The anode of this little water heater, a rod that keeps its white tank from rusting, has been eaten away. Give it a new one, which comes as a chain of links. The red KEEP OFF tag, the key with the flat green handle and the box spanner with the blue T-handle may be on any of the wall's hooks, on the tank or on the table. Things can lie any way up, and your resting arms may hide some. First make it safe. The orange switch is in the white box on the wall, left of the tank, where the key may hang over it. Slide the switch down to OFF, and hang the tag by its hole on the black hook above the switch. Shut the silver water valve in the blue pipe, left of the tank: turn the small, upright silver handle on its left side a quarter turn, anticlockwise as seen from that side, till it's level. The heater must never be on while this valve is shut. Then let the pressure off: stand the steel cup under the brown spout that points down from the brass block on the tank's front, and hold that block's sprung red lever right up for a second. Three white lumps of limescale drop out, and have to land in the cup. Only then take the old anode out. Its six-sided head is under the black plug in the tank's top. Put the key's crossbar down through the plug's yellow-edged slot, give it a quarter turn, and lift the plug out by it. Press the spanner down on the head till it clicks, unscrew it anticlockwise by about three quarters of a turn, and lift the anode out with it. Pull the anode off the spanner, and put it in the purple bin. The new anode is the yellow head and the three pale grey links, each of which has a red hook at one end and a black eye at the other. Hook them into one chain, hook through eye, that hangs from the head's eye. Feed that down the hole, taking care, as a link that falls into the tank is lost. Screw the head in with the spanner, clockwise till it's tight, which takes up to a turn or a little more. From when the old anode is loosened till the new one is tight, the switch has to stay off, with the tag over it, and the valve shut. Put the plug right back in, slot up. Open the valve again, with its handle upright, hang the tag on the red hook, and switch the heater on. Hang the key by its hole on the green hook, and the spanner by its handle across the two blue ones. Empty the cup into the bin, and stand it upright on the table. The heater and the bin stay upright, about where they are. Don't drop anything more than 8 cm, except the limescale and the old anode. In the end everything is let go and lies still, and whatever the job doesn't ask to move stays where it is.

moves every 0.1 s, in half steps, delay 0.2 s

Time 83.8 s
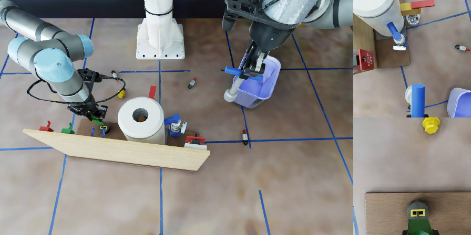C565 R431675326500600498599500489034 L551601327498600499523501597016

R500502504
hold
hold
hold
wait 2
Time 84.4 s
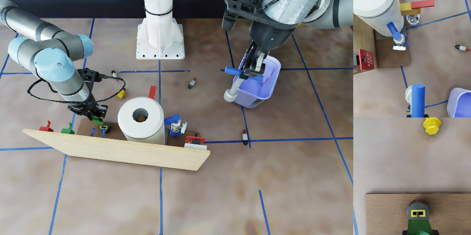C565 R431676327500600498599500490034 L551601327498600499523501597016

hold
R502498498500498500490
R502498498
R502498498
R502498498
R502498498
hold
R500488498
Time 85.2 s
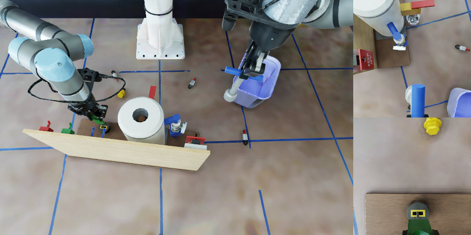C565 R431676327500600498600500491034 L551601327498600499523501597016

R500480498
R500470498
R500462498
R500468500
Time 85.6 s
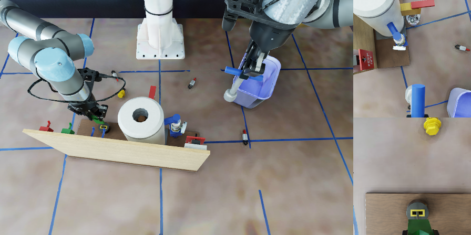C565 R431674327500600498600500491034 L551601327498600499523501597016

R500478500
R500486500
R500492500
R500496500
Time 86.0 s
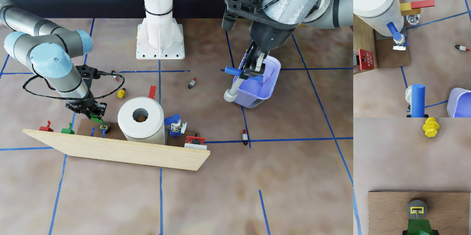C565 R431671327500600498600500491034 L551601327498600499523501597016

hold
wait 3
R498474498 L486500495
R498450498 L470500490
R493414474 L427500478
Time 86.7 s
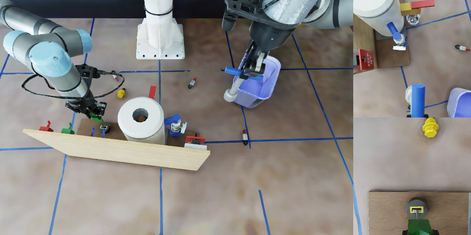C565 R431670327500600498600500491034 L551601327498600499523501597016

R489386451 L388500466502500498490
R484362427 L350500456
R479348411 L326500449
R478362415 L311500446502502498490
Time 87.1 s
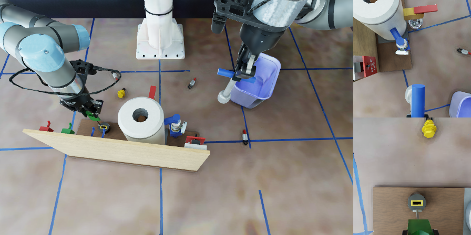C565 R430660323500600498600500490034 L542601324498600500523501597016

R480380425 L305500444504502498490
R485418447 L303500444
R490450467 L305498444504500496490
R493472482 L324498451
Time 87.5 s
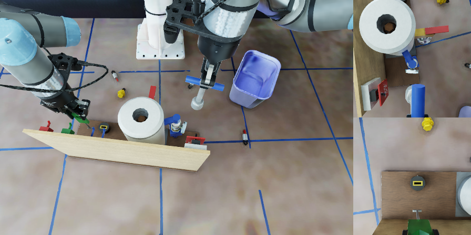C565 R428643313500600498600500491034 L519601317499600501524499597016

R496488492 L344498456
R498496496 L380498468
L409498475
R500504502 L441500485
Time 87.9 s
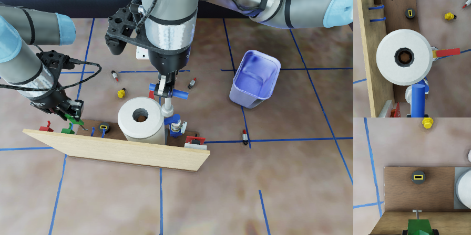C565 R427640311500600498600500491034 L499601311500600502523498597016

R500504502 L464500492
R500506502 L480500495
R500506502 L490500497
R500506502 L494500500
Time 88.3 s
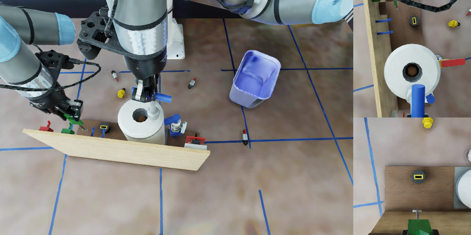C565 R427639311500600498600500491034 L492601309500600502523498597016

R500506502 L496498500
R500504502
R500504502
R500504502
R500504502
R500504502
R500504502
R500504502
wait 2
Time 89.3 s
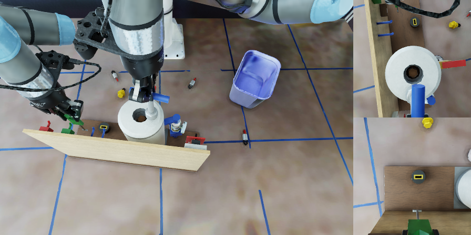C565 R427640311500600498600500490034 L491601309500600502523498597016

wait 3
R500500492
R499500486
R499500486
R501498488
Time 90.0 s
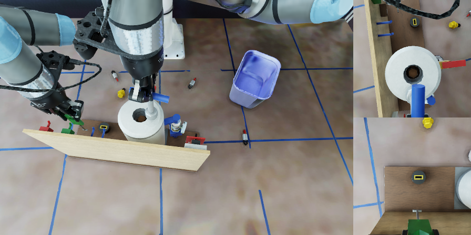C565 R427641311500600498600500490034 L491601309500600502523498597016

R499496478
R498496468
R496496458
R497496452
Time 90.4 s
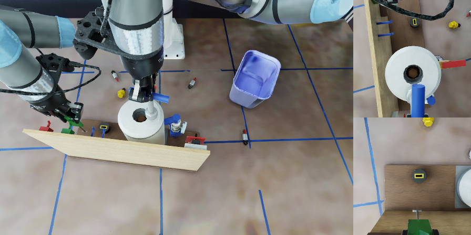C565 R427641309500600498600500490034 L491601309500600502523498597016

R498496460
R497496472
R499502484
R500506492
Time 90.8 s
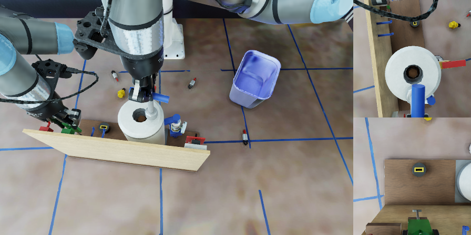C565 R426641304500600498600500490034 L491601309500600502523498597016

R500512496
R500516498
R500514500
R500512502
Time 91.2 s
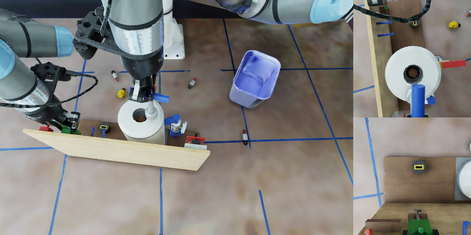C565 R426641302500600498600500491034 L491601309500600502523498597016

R500508502
R500506502
hold
hold
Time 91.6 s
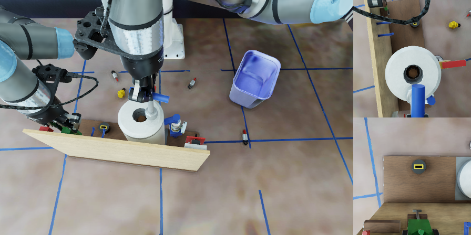C565 R426643302500600498600500491034 L491601309500600502523498597016

hold
hold
hold
R500498500502502500514 L492504502500498500490
R500498502502502500507 L484506503500494498490
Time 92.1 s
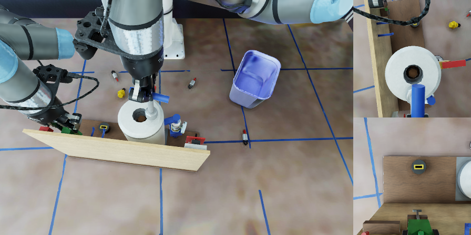C565 R426643302500600498600500491034 L491601309500600502523498597016

R500498502502502500507 L466514508500488496490
R500498500500500500507 L449520511500480496490
R500484500500500500507 L441526513500478496490
R500470498 L439532513500478496490
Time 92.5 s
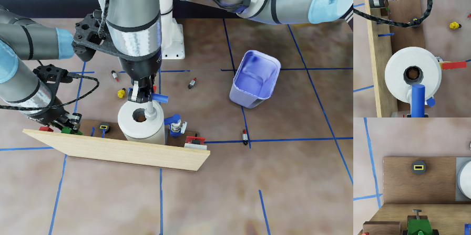C565 R426643303500600499599500490045 L489602310501600503520497598016

R500444498 L453542512500482496490
R502420498 L468550508500488498490
R502422498 L480546505498494498490
R502430498 L490546503
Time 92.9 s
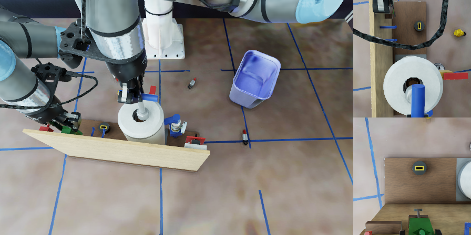C565 R426640303499600499599500490041 L483606311502600502512497599016

R502450498 L502542502
R502466498 L508536502
R502478498 L510542503
R502486498 L510548503
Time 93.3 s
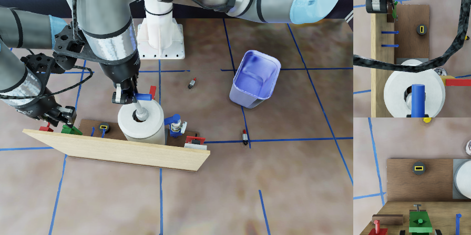C565 R426633303499600499599500490041 L480608311502600501511498599017

R502490498 L510554503
R502496498 L514560503
L512562501
L504548498
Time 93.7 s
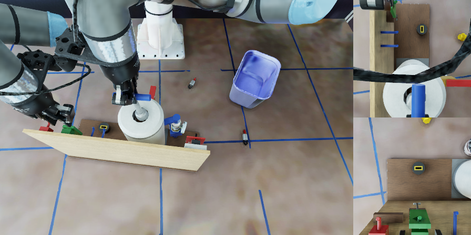C565 R426631303500600498600500490041 L481612312503600502510498599017

L502536500
L504530500
L508528502
L508524502
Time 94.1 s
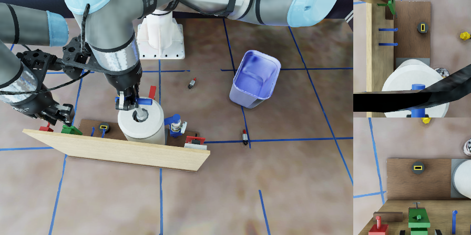C565 R426631303500600498600500490041 L481614311502600501511499599017

L508524502
R500500500 L500500500500500500490
hold
hold
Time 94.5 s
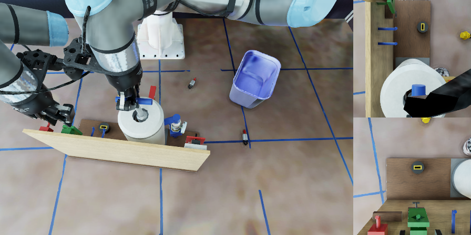C565 R426631302500600498600500490041 L481615311502600501511499599017

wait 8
R494478506 L502492500
R487456511 L502484500
R473430521500514500500 L502484500
R460408528500528498500 L500484500
R448410535500564498500 L500486500
R438416541500596498500 L498488500
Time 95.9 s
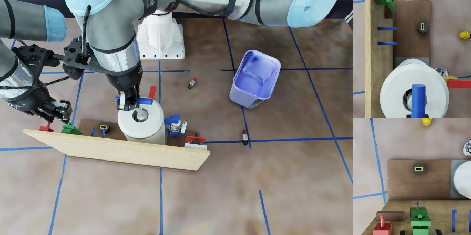C565 R424625304500600499599500488041 L481614311503600501511498599017

R429428546500622498495 L498490500
R425436552500640498495 L498492500
R423442554502650498493 L498492498
R423444558502654498490 L498494498
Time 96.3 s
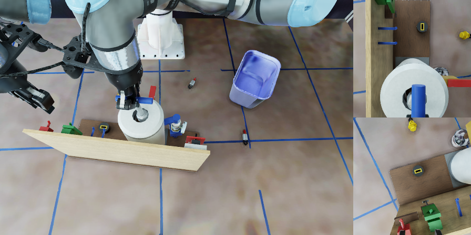C565 R417615309500600499586499450041 L481614311503600501511498599017

R425446560502656498494 L498494498
R427448562502656498500
R437456555502636498500
R446464545502614500500
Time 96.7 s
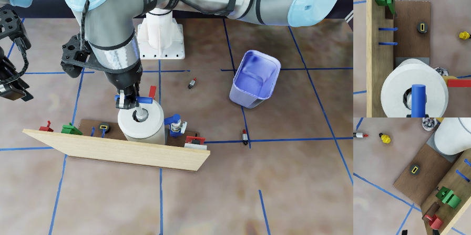C565 R409609316500600500539499408033 L481613311502600501511499599017

R462476532500578500500
R475486519500548500500
R485492511500526500500
R492496506500512500500
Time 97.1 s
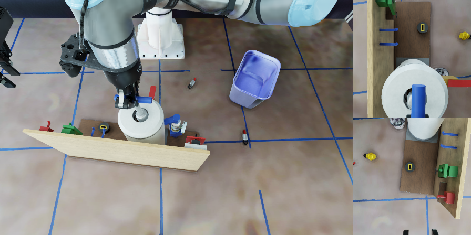C565 R403604321500600500496500400032 L481612311502600501511499599017

R494498502500506500500
R496498502
hold
hold
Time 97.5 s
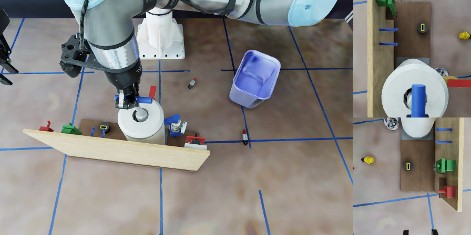C565 R402604322500600500491500400032 L481613311502600501511499599017

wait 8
L502504502500500504490
L502504502500500506490
L504506502499498510490
L504504500499498512490
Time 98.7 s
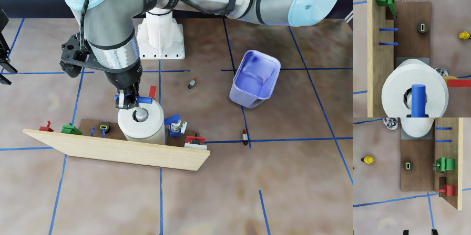C565 R402604322500600500490500401032 L481613311502600501511499599017

L506504500499498514490
L506504500499498514490
L506504500499498512490
L504502500500500508490
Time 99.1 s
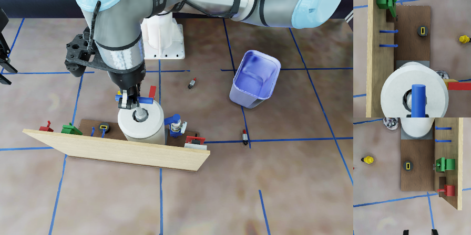C565 R402604322500600500490500401032 L481614312497600501510499599017

hold
hold
hold
hold
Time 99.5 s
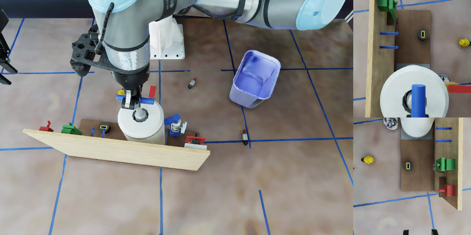C565 R402604322500600500490500401032 L482614312493600501510500599017

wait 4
L498502498
L498504498
L498506498
L498510498
L498512498
L498514500
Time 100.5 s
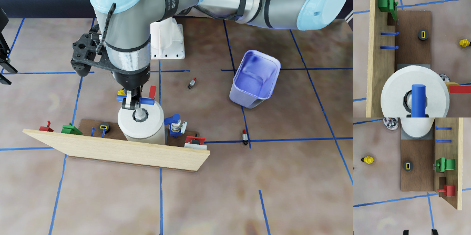C565 R402604322500600500490500400032 L482614311493600501510500599017

L500516500
L500518502
L500514502
L498512502
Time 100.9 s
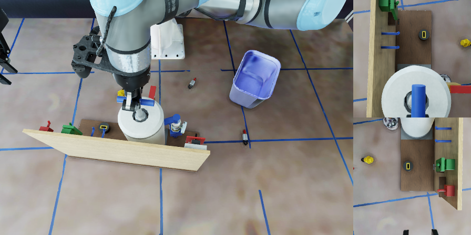C565 R402604322500600500490500400032 L482615311493600500510500599017

L498508502
L498506502
L498506502
L498506502
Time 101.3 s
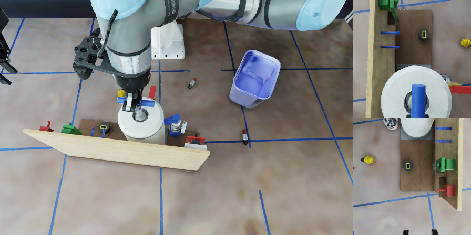C565 R402604322500600500490500400032 L482616311493600501510500599017

L498504502
L500504502
hold
hold
hold
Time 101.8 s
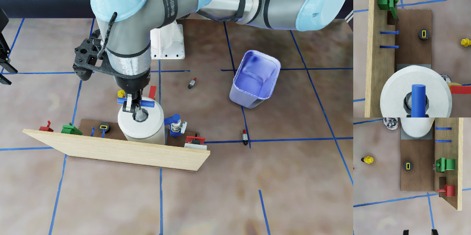C565 R402604322500600500490500400032 L482617311493600501510500599017

L500506502
L500510502
L500516502
L500520502
L500516502
L500512500
L500506500
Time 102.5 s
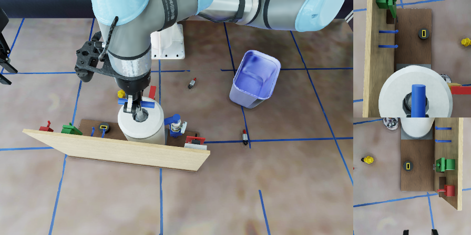C565 R402604322500600500490500400032 L482619311493600501510500599017

L500504500
L502504500
L502504500
L502504500
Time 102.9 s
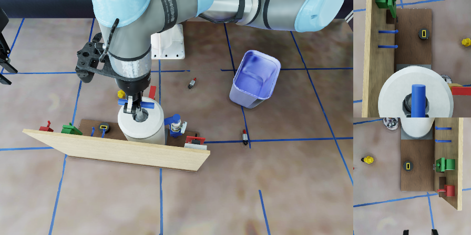C565 R402604322500600500490500400032 L481619311493600500510500599017

L502504500
L502504500
L502504500
L502504500
L502504500
L502504500
L502504500
L502504500
L502504500500498500519
L502504500500498500519
L502504500500498500519
L502504502500500500519
R516500497 L504478502500500500516
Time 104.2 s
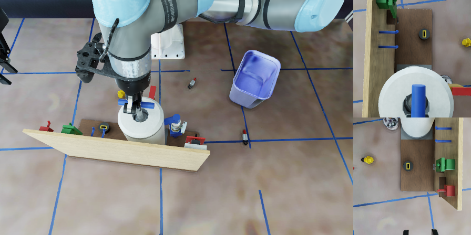C565 R402604322500600500490500400032 L481619311493600500510500600019

R532502496 L504448500
R577502488 L500450506494498506500
R617502484 L494454508487494513500
R655502478 L476516529472484533500
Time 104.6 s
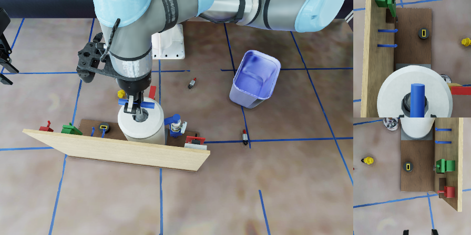C565 R404604322500600500490500400032 L482617312493600500510500600036

R684504476 L468576546461476550500
R700504474 L459596592458464576506
R710504473 L457592632459458598506
R714504473 L471544671472454613508
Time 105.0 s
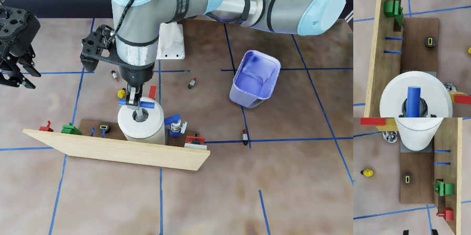C565 R423604319500600500490500400032 L479621315480597487502514599036

R716502473 L485500702486454621508
R716502473 L509460709502460618506
R716502473 L529430702512464613500
R700510476 L537430666515474591500
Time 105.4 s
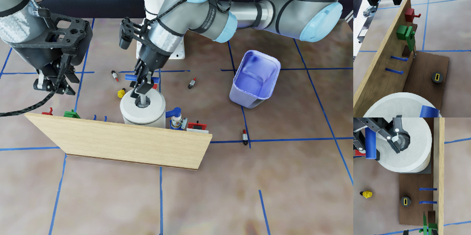C565 R449605315500600500490500400032 L475626334442575468475522594043

R683520480 L533428632514482573500
R643524485 L523446587509488549500
R609528490 L515466553507494528500
R570522494 L509480528503496516500
